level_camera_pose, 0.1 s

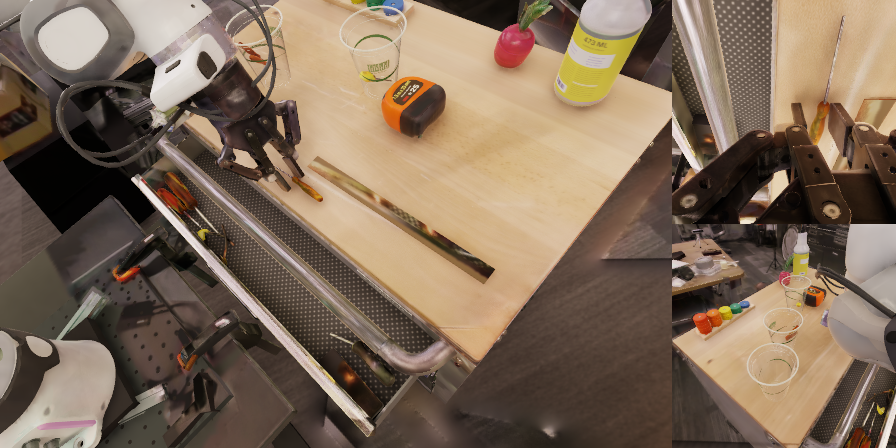R -157 431 320, 31 89 -32, 68 3 73, 24. Camera 451, -18 86 47, 98 20 0
R461608330531589468568503573024

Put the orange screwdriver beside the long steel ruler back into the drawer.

R462609331534589468568500574024
